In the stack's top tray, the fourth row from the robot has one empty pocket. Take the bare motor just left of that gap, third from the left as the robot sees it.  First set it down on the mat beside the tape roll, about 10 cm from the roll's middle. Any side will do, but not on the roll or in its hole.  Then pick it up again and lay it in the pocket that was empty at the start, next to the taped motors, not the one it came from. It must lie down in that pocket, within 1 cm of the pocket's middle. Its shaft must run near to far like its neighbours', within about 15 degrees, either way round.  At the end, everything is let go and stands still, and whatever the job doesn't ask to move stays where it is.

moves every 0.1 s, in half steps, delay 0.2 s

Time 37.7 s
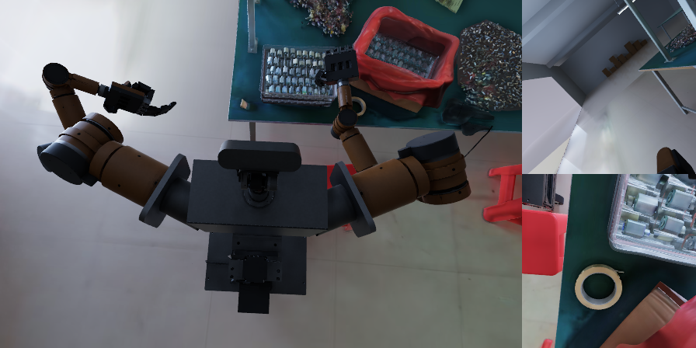C575 R578795451504599515449515415024e617779322 L377783423501535594600500499151e334766347

R442498543500480502500
R448498539502484502500
R450498536502484500500
R452500536502484498500
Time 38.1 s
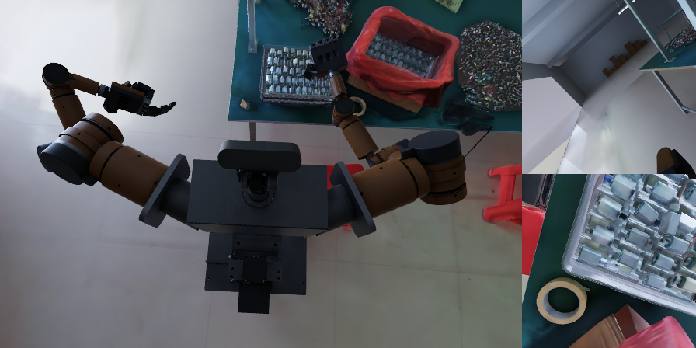C575 R561795461497599515464514408024e621775339 L377783423501535594600500499151e334766347

R456502534502486500500
R459502532500486500500
R467504530500486496500
R471506525502486492500
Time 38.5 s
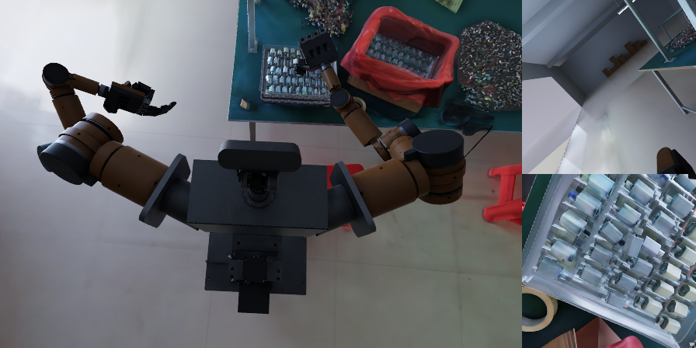C575 R551796467495599515474513404024e624770351 L377783423501535594600500499151e334766347

R473508521502484490500
R475510521502484490500
R477512523501484488500
R475514521501484488500
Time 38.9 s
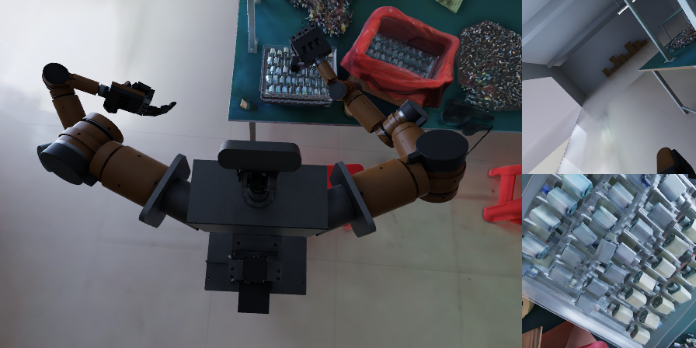C575 R544798472497599514486513402024e627762364 L377783423501535594600500499151e334766347

R481510519501488488500e490458541
R485508515502490490500
R492502508502494496500
R500498504
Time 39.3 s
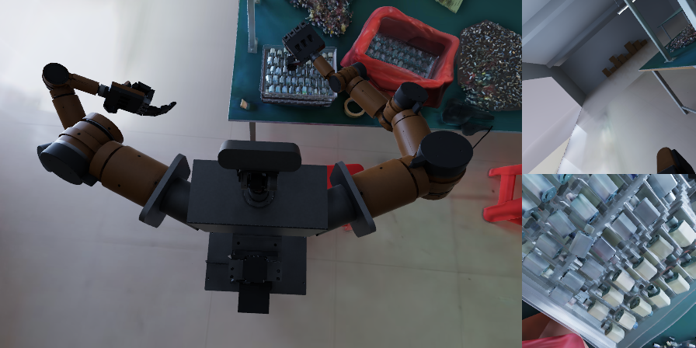C575 R539801476502599513498513401024e627752374 L377783423501535594600500499151e334766347

hold
hold
hold
R500514500500504500500
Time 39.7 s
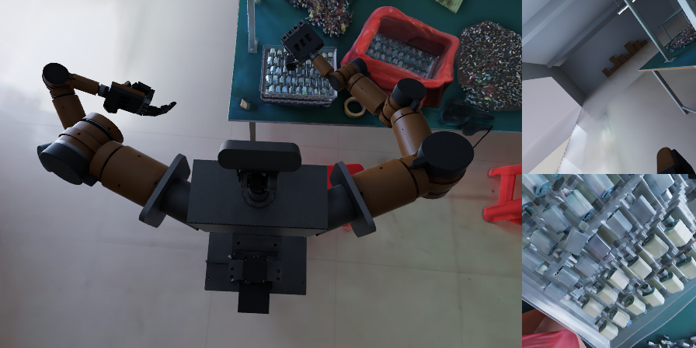C575 R538801477504599514500514401024e626750376 L377783423501535594600500499151e334766347

R498526500500506500500
R496528496
R498524498
R500520500
R500516500
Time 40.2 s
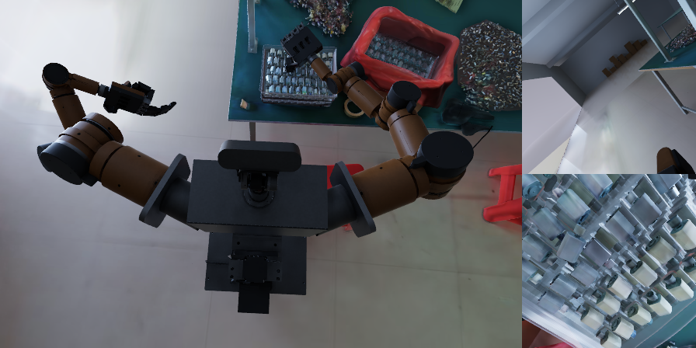C575 R538806477504599514497514401024e623752375 L377783423501535594600500499151e334766347

R500514498
R500512498
R500506500
hold
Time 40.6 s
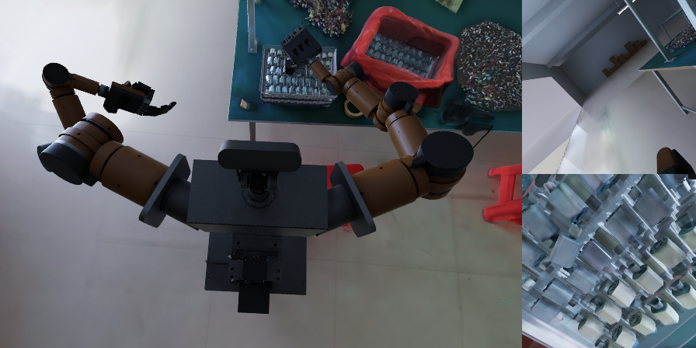C575 R538809477504599514497514401024e621753374 L377783423501535594600500499151e334766347

Re498506492
Re498506492
hold
hold
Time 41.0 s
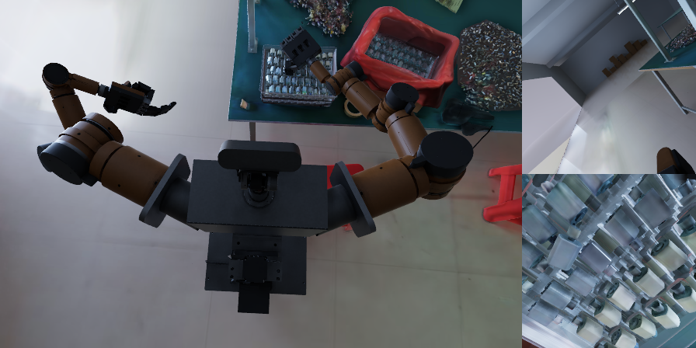C575 R538810477506599515498515401024e621753373 L377783423501535594600500499151e334766347

R496498498496502506500
hold
hold
hold
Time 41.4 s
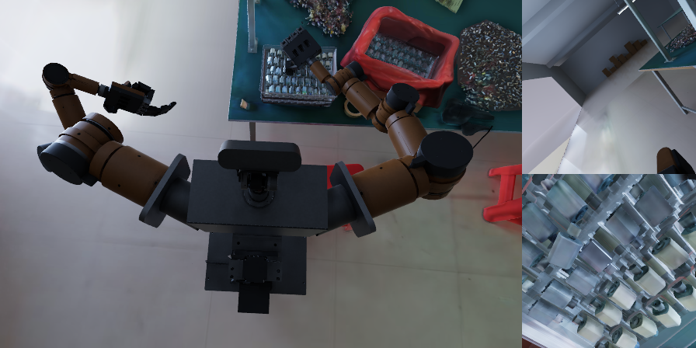C575 R538810477504599514497514401024e621753373 L377783423501535594600500499151e334766347

hold
hold
R500500500500502500517
R500500500500502500517
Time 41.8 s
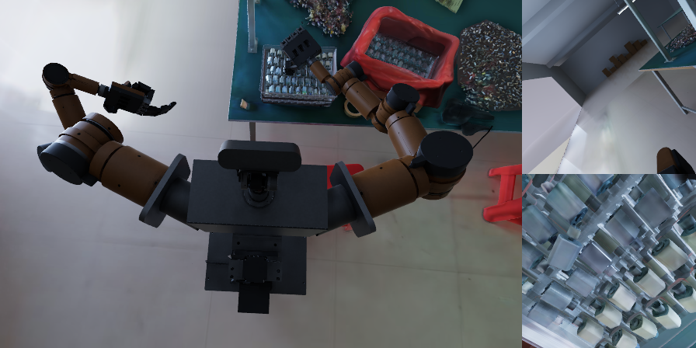C575 R538810477504599514497514401024e621754373 L377783423501535594600500499151e334766347

hold
hold
hold
hold
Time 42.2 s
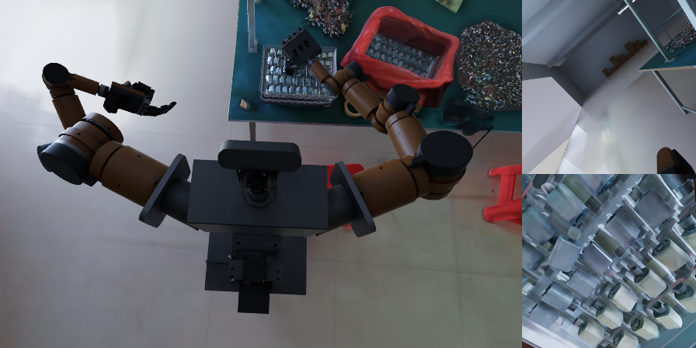C575 R538810477504599514496514401040e621754373 L377783423501535594600500499151e334766347

R500484500
R500470500
R502456498
R502448494
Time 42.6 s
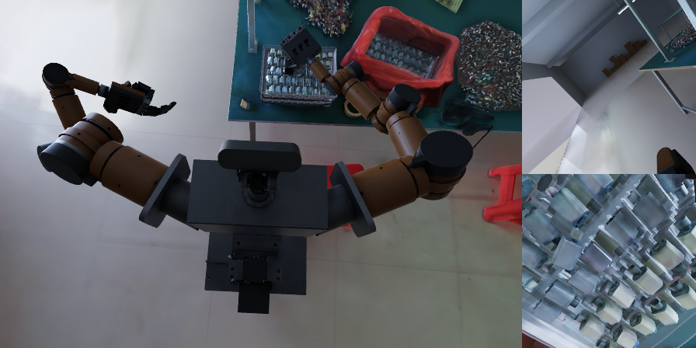C575 R538807477504599514496514401040e622754372 L377783423501535594600500499151e334766347

R501438484
R499426476
R499440480
R499456486
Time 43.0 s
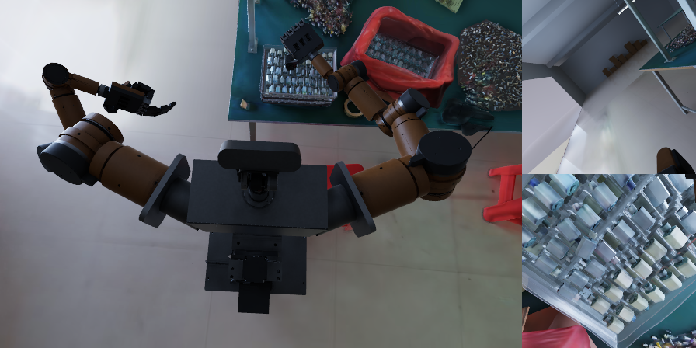C575 R538795474505599514497514401040e625756370 L377783423501535594600500499151e334766347

R500478492
R500496498e506496504
Re508494508
R504496504
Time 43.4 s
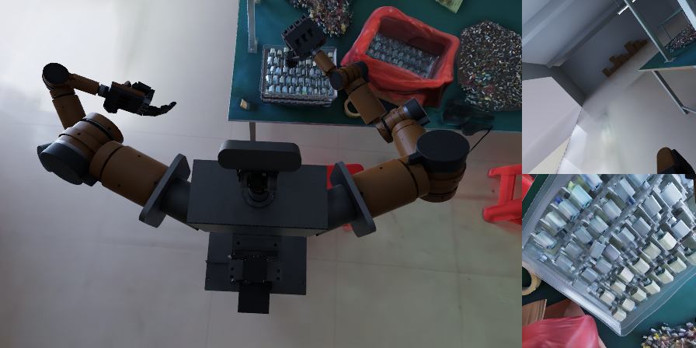C575 R538787471503599513496513401040e624760366 L377783423501535594600500499151e334766347

hold
hold
hold
hold
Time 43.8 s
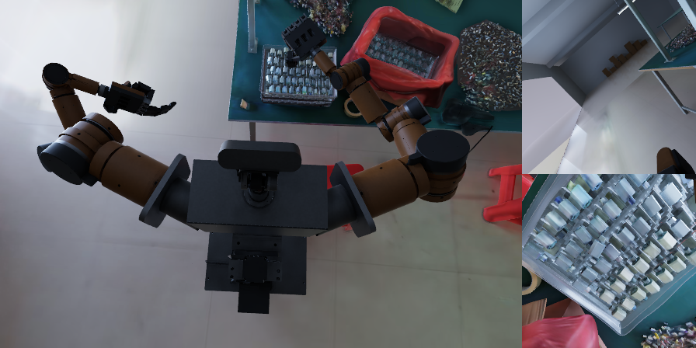C575 R538787471504599514496514401040e625759367 L377783423501535594600500499151e334766347

hold
hold
hold
hold
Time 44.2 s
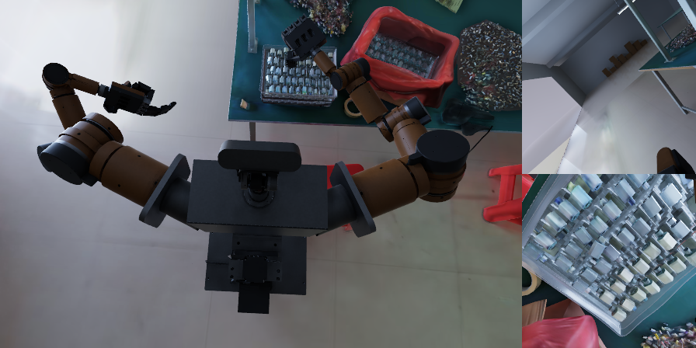C575 R538787471504599514496514401040e625759367 L377783423501535594600500499151e334766347

hold
hold
hold
hold
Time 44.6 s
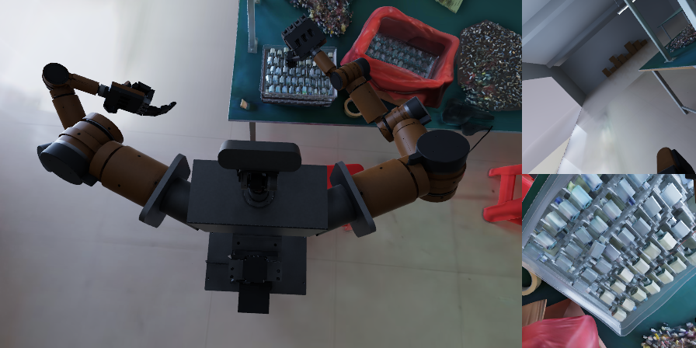C575 R538787471504599514496514401040e625759367 L377783423501535594600500499151e334766347

hold
hold
hold
hold
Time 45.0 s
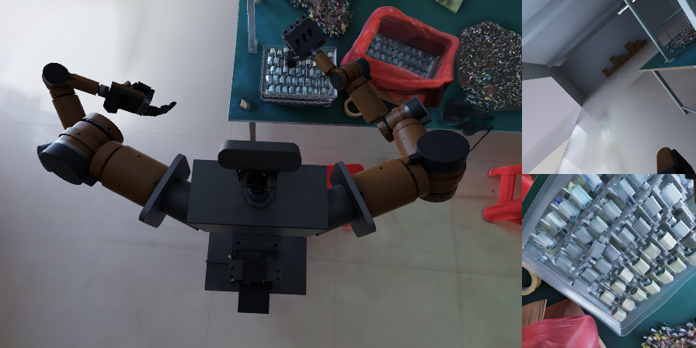C575 R538787471504599514496514401040e625759367 L377783423501535594600500499151e334766347

done
